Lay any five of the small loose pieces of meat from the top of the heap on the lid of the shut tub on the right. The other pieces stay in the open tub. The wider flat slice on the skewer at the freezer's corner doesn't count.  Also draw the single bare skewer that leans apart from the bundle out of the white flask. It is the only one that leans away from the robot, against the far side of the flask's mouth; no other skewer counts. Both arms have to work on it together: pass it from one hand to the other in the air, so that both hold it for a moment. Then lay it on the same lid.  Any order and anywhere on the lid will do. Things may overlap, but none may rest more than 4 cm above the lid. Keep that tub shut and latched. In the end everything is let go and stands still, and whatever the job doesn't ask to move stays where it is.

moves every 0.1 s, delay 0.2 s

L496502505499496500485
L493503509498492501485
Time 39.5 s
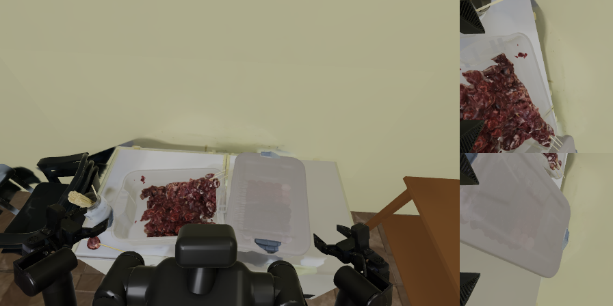C551 R605733342470559575593503535103e587741242 L385729352532556576592501460103e396741252

L490504517497487502473
L485506524496483503480
L482508529500484504473
L493500517497488502481
L503499506495493498488e459446475
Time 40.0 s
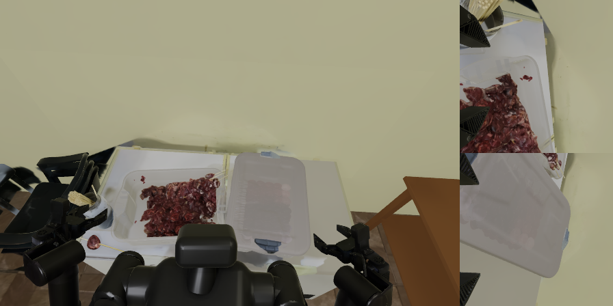C551 R605733342470559575593503535103e587741242 L377733360512560579598503483074e392740257

L486501512491482501500e447440494
L479503524489473502485e440426498
L474502532488465503485e437414505
L469502537487457503474e436408516
L462505539485449502481e437404532
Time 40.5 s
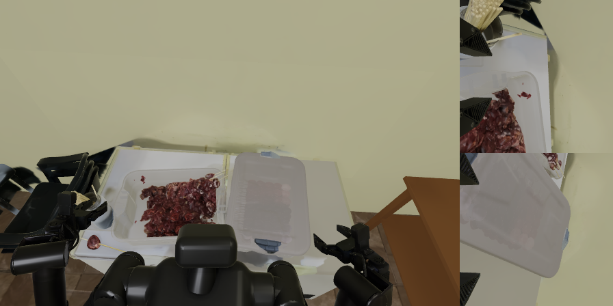C551 R605733342470559575593503535103e587741242 L373737368502562579600505494052e385733257

L457512536482444500489e441405545
L452523530479441498500e447408558
L453532518477444497500e458420559
L457538507476451497500e469433557
L469536496479466499500e481454543
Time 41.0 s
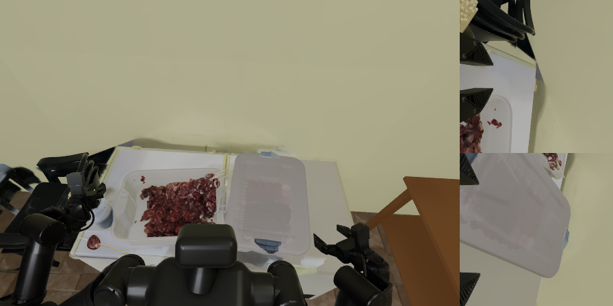C551 R605733342470559575593503535103e587741242 L367731385476560577597508524030e371715262

L485525493486484501500e492476525
L498509498495497501500
hold
hold
hold
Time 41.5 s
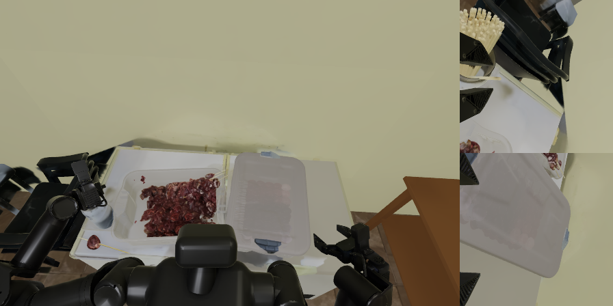C551 R605733342470559575593503535103e587741242 L357740385454573550582514555030e364699275

hold
L498506504
L495512508
L491519511499501500491
Re502494493 L490522512499502500491
Re503493491 L491519510499501501490
R503501498 L493516508499500501494
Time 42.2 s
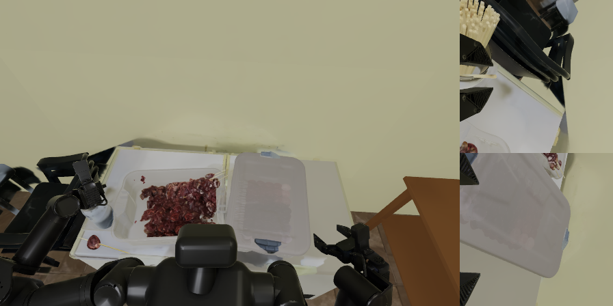C551 R605733342469558575593503536103e587741242 L355746389454573551583514554026e363698277

L496508505500500500479
L499503501500500500480
L500500500500500500489
hold
hold
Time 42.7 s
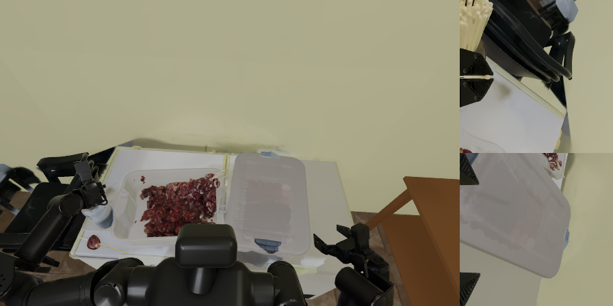C551 R605733342470559575593503536103e588739240 L352751392454573550583515554003e363697279

hold
L500489503
L499478506
L499458512
L498444516
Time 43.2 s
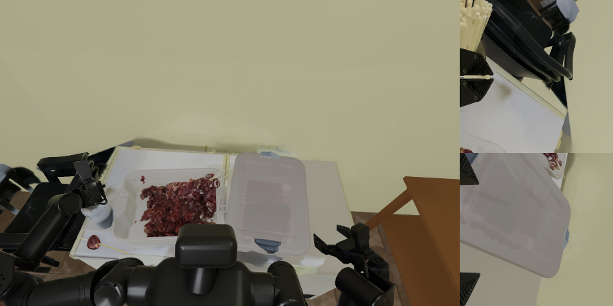C551 R605733342470559575593503535103e588739240 L352749392454574550583515554003e363696280

Re502495495 L498432521
Re502495494 L498428522
R495499507501499500500 L498425523
R487496516502498501500 L498425523
R475493530505496503492 L501426522
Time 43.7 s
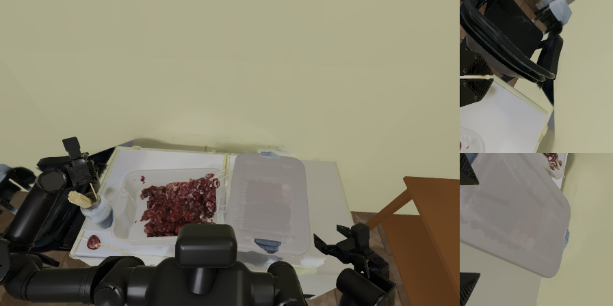C551 R605733342470559575593503535103e588738240 L352721399455575549583515554003e363685291

R467490540507494504492 L503426521
R457489546508493505487 L530449514
R452488548508493505490 L555471508
R446489546509492505487 L570495503501508495497
R444490543509491505490 L572506501501514490497
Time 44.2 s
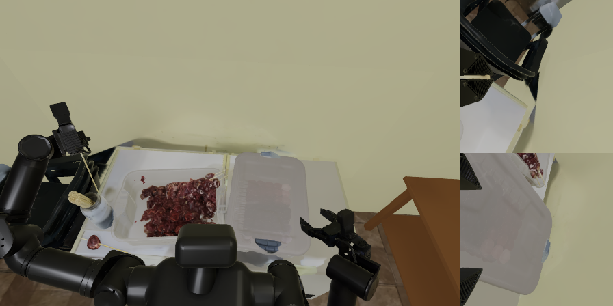C551 R591730360462550578591505542093e590744253 L359690408454574550582514555003e368668303

R439492537509491506486e485514527 L569511499501516486497
R437493533509491506490e481513520 L569512499502517485497e498499494
R435497526508492506487 L567512499502517485497e498499495
R432499522508492506491 L567510498502517485497
R430500515508492506487 L568510499502517484497
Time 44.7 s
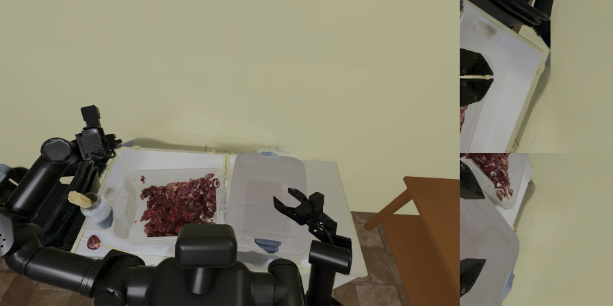C551 R563726379448534578584505554075e584751268 L396694410486579560595492532003e368667304

R429502511508492506491 L568513498501517484497
R428505507507492506487e486503485 L567514498501517485497
R428507504506492507491e494500485 L568515498501518485497
R430509502506492506487 L569515498501518485497
R430509503506492506491 L568515498501517485497
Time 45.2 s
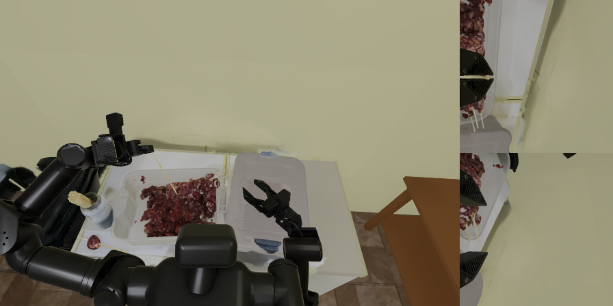C551 R529725387436516575577502564058e572756268 L433699410530573561593463500003e368668306

R435507503505493506489 L564515498500516486497
R441505503504494506492e501501510 L559516498500516488497
R457503502503495505493e508499511 L543512499500511491497
R471504500501496503500 L528510499499507494497
R487502501 L514505500500504497497
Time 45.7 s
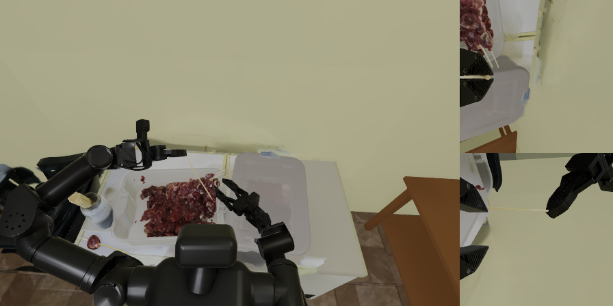C551 R498728388427502569569499573043e569757268 L466704411564559550576441472003e372668314

R496500500 L504502500
hold
Re504499500
R501499501e504499500
hold
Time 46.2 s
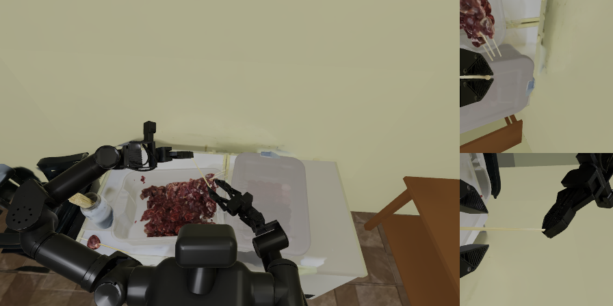C551 R492729388425501567567499575041e569757270 L471706410569556546572438469003e374668317

hold
hold
hold
hold
hold
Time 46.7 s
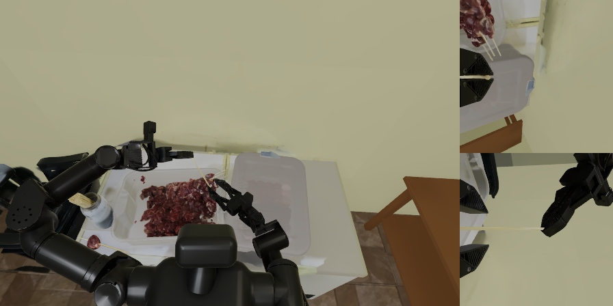C551 R492728388426500567567500574041e570757270 L471706410569556546572438469003e374668317

R495500505500500500493
R489500511500500501493
R482499516500500501484
R478499519500500501487e500500528
R480498517500499501486e506498527
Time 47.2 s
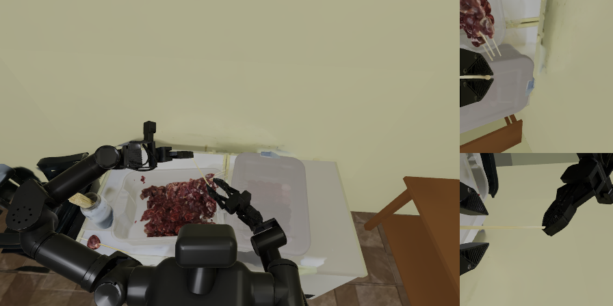C551 R489729391426500567567501574034e569757273 L471706410569556546572438469003e374668317

R485499513501499500491
R492498507501500500477
R496499502500500500480
R499499501500500500488
R500499501
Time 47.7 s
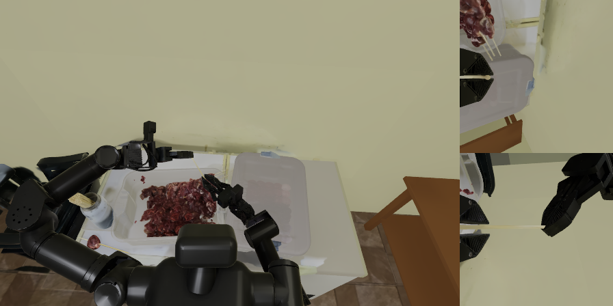C551 R482729397426499567567502574008e568757282 L471706410569556546572438469003e374668317

hold
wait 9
L500501500500500500522
L500501500500500500522
L500500500500500500518
R498500499 L499500501500499500507
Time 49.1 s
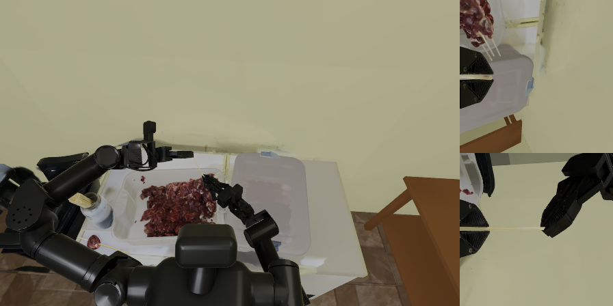C551 R482729397426499567567502574004e568757282 L471706410569556546572438469012e374668317

hold
hold
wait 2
L492494495
L485489490
R510504500497500498497 L473498481499499505510
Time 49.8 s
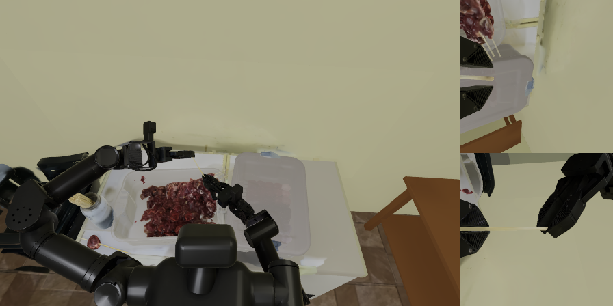C551 R482729397426499567567502574004e568757282 L470706410568556546572438469024e373668316

R520507500495501496497e523494503 L465510473498499510510
R540509501492504492497e532490504 L471532473496498514514
R553514502489505488497 L479551477495497517509
R563512503488505487497 L485563476494498519512
R567513504487505487497 L485564476494498519508
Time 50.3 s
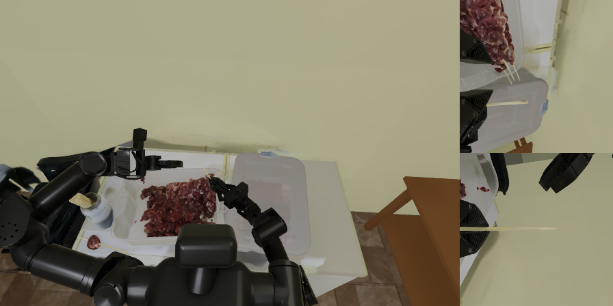C551 R492734397428513568569505572004e576755284 L457714399556570545583450475037e369672308

R570513505487506486497 L485565475494498518512
R570513504487506486497 L486565475493498518508
R569512504487506486497 L486566474493498519512
R570514505486506486497 L487566474493499519508
R569514504486506486497 L490565476493499516510
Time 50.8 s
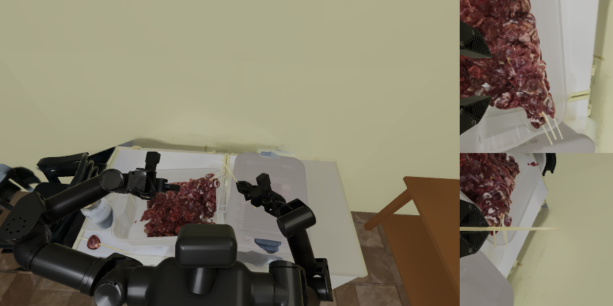C551 R525744398441548565576505565004e590746292 L448747388526588539596479484053e369675311

R569516504486506485497 L492564481494499515507
R563522503489504488497 L495560485496500509500
R559529501491503491497 L498556487497501503500
R547534498494503495497 L497543491
R535532496497501498497 L499532493
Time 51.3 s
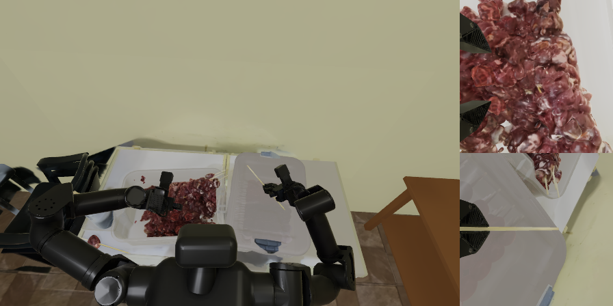C551 R558754400461573555582500558004e605731298 L443777381504594533599500487064e375677321

R518529495e512490479 L500516497
R510524497e507494487 L500506497
R504514498
R502506498
R502501500500501500522
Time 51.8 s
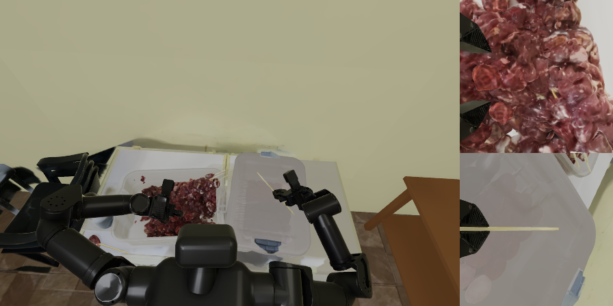C551 R570767400463577553582500557004e612726291 L442788378503595530599501488064e376681324

R502500500501501500522
R501500500501500500518
R500500500500500500507
hold
hold
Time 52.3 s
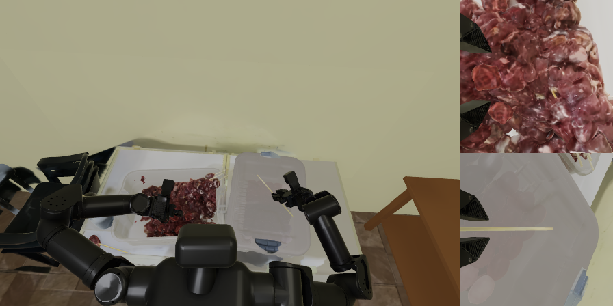C551 R570768399464576553583500556023e612726290 L443787378503595531599501488064e376681324

hold
hold
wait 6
L500509501
L501519501500501499500
L500524499
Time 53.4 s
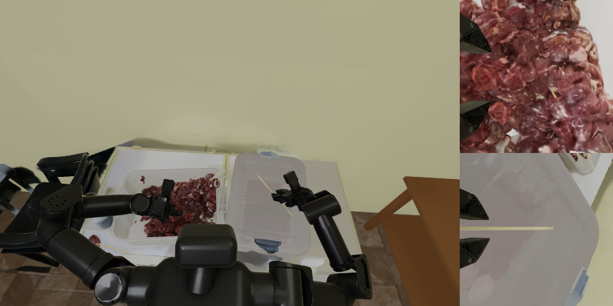C551 R570768399464577553583500556024e612726290 L443788379503595531599500487064e376682325

L499524498
L500514498499500500460
L500506497499500500460
L499501499500500500460
L499501499500500500478
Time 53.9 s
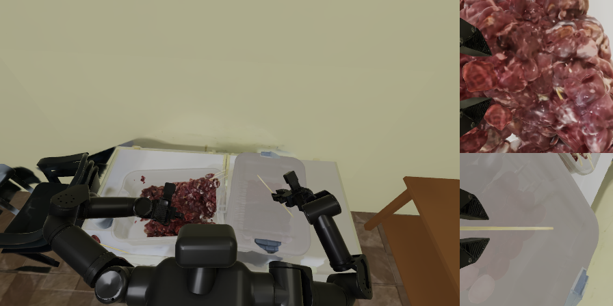C551 R570768399464577553583500556024e612726290 L443796379505595531599499486046e378685327

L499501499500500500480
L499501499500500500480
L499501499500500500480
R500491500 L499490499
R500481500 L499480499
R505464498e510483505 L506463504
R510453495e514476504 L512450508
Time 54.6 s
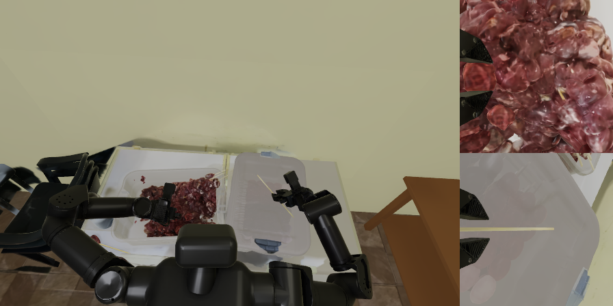C551 R570766399464577553583501556024e612725290 L443795378505595530599500486036e378684327

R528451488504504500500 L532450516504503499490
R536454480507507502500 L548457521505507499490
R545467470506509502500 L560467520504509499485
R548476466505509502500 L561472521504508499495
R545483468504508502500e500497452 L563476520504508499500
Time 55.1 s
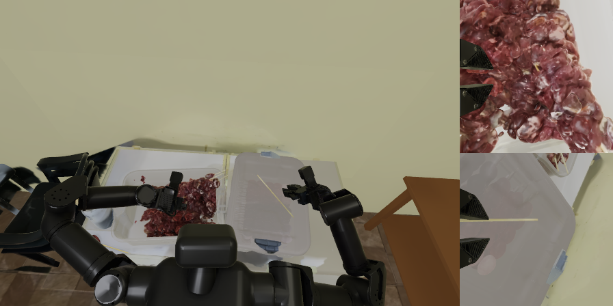C551 R581745393465573559586500551024e617719285 L456775383507595532598499482018e382676330

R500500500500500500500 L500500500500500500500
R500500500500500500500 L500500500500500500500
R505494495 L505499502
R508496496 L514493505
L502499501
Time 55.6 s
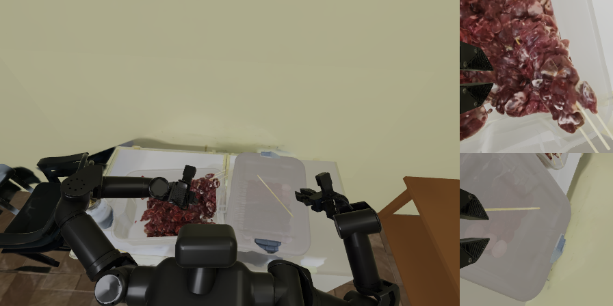C551 R592739386468569565589500545024e618718273 L469769388509594533597499477016e391672338

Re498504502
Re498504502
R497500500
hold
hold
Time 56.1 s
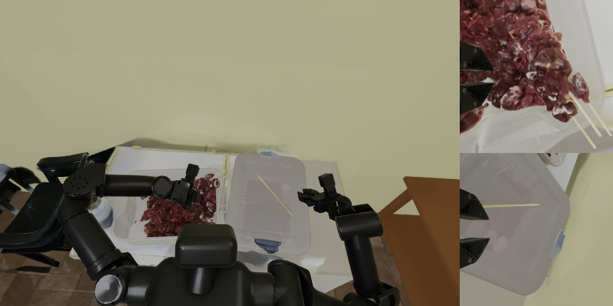C551 R593738385468569565590500544024e618719272 L471768389510594534597499476016e393672340

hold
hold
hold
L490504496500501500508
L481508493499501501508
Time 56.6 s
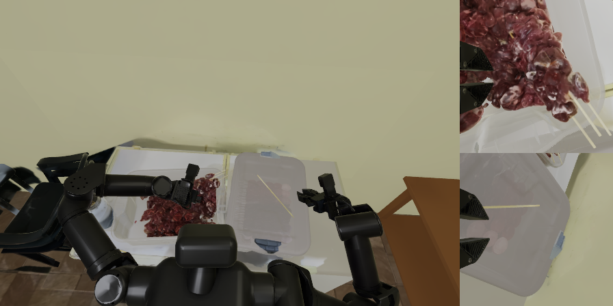C551 R593738385468569565590500544024e618719272 L472768389510594534597499475016e392672339

L463516485498502501527
L452520481498503501523
L449528480497502502534
L455531483497502501524
L472529488498501501515
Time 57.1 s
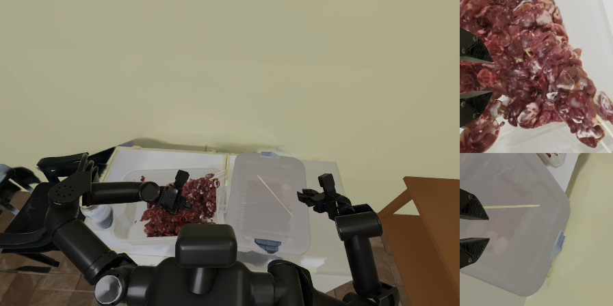C551 R593738385468569565590500544024e618719272 L457775383510594532596500471043e383675332

L487527493499499500505
L497515496
L497507495
hold
hold
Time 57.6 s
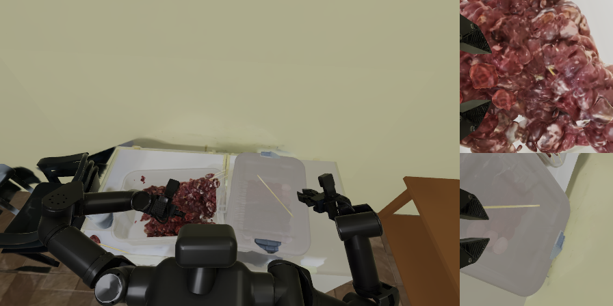C551 R593738385468569565590500544024e618719272 L447786379510595530595500469062e378680326

hold
L500511499
L500521499
L499526496498500501500
L499526496
L500516498499500501460
L499507497499500501460
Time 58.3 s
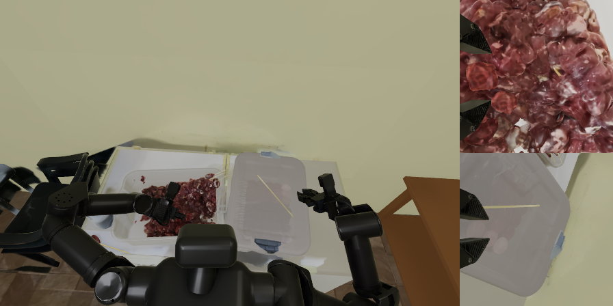C551 R593738385468569565590500544024e618719272 L447794379510595530595500470062e379682328

L500501500500500500462
L500500500500500500479
L500500500500500500479
L500500500500500500479
L499490500
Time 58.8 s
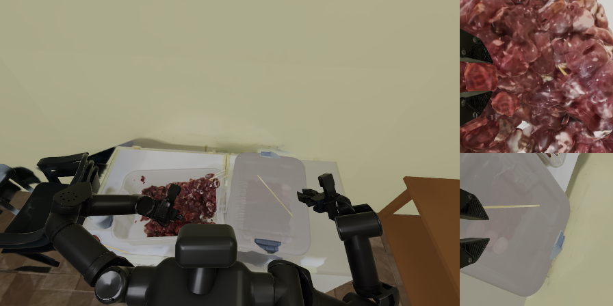C551 R593738385468569565590500544024e618719272 L447797378509595529595500470036e380683329

L500481500
L505464504
L509451506
L528451515504502499490
L545457521505503499490
L556466519504505499490
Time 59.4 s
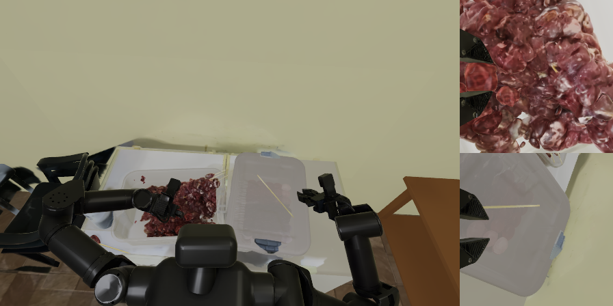C551 R593738385468569565590500544024e618719272 L450783378509596528595500470036e380678328

L558471521504505499490
L559476520504504499490
L561478521504504499490
L562482519503505499490
L562484520503505499490
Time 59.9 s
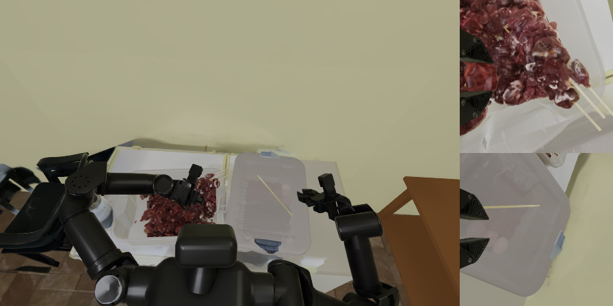C551 R593738385468569565590500544024e618719272 L477767389512593534594500465036e396670342

L563489519503504499490
L564493519503504499490
L562497518503505499490
L559499517503504499490
L546506512502503499490
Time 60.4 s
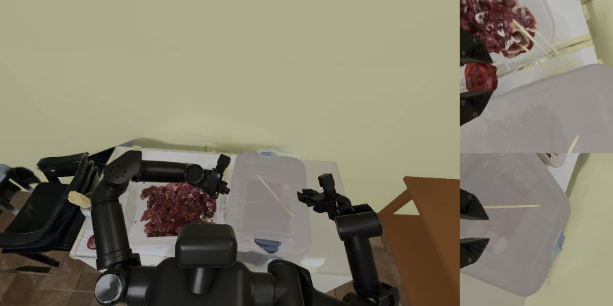C551 R593738385468569565590500544024e618719272 L507761401516591538591501459036e422669352

L535513507
L519518503e516523504
L511520500e507525503
L505514497
L502505497
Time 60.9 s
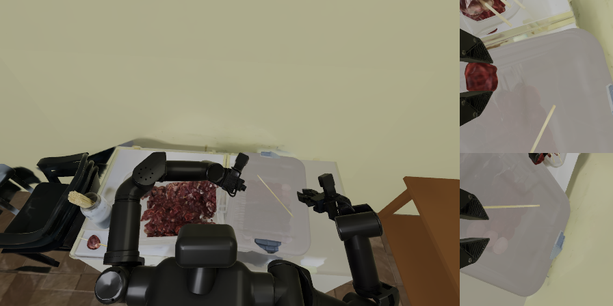C551 R593738385468569565590500544024e618719272 L525765407519590540590501456036e439674355

hold
hold
hold
L500499500500501500514
L500500500500501500513
L500500501500500500511
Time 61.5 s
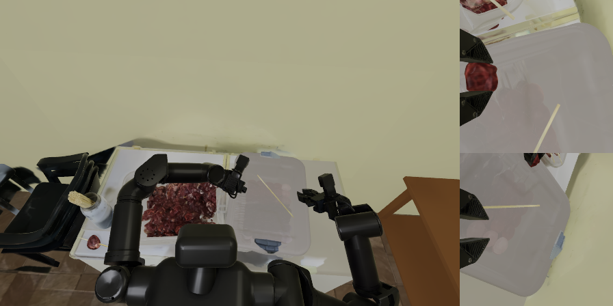C551 R593738385468569565590500544024e618719272 L525768406519590539590501455037e439678356

hold
hold
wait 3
L498490499
L496480499
L475480498500498499500
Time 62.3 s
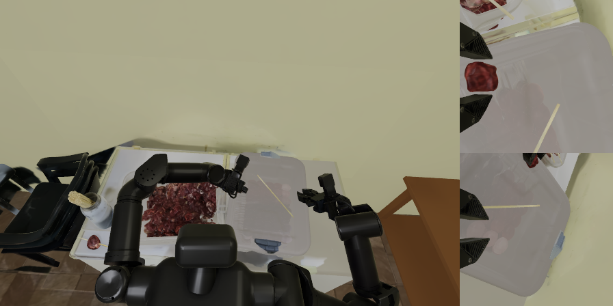C551 R593738385468569565590500544024e618719272 L525767406519590539589501455048e438677356

L455486496499496500500e453497497
L438497494498494501500e442502494
L434504491498494500500
L430509490498494500505
L429510491498493500505
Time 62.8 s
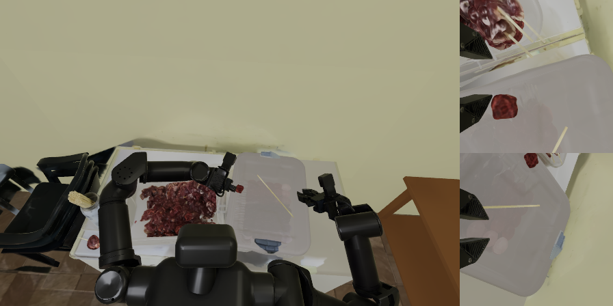C551 R593738385468569565590500544024e618719272 L507761403517591538591500459048e421675353

L430512491497494501506
L430513491497494501500
L431513491498494500500
L431514490498494500500
L431515489498493501500
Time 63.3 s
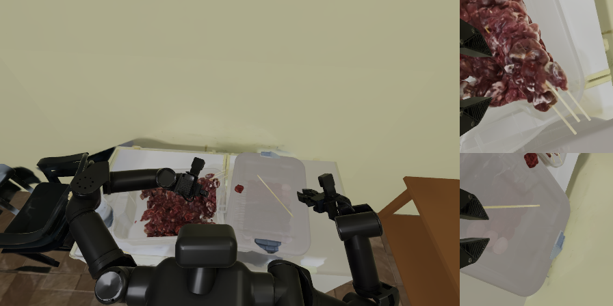C551 R593738385468569565590500544024e618719272 L473767397512593536595500468054e394677341

L431515490498493501500
L432515489497494500506
L431514490498493500506
L431514491498493500506
L432515490498493500500
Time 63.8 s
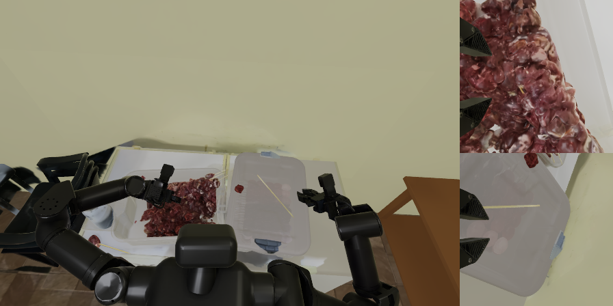C551 R593738385468569565590500544024e618719272 L439775391508594533597500477058e375681322

L443523492498493501500
L454531493498494500500
L475531493498497500500
L488528495
L498516497
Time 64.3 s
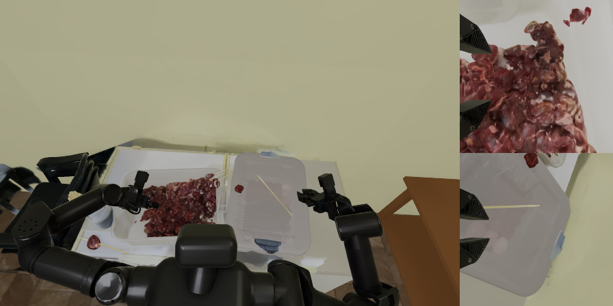C551 R593738385468569565590500544024e618719272 L411786387505595532599500486062e367685308

L499507497
hold
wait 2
L500510499
L500520499
L500526495
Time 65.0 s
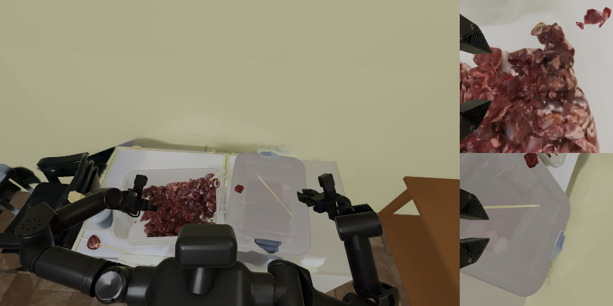C551 R593738385468569565590500544024e618719272 L410791386504595531599500487062e367687308

L500526495
L500516496499501501460
L500507497500501501460
L500501499500500500462
L500501498500500500479
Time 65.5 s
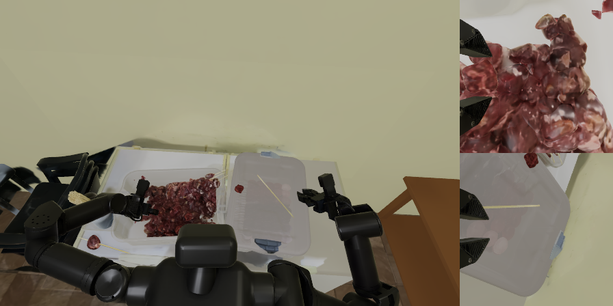C551 R593738385468569565590500544024e618719272 L410801386504595531599500486045e369689311

L500500499500500500479
L500500498500500500479
L501491499
L502481499
L510464504
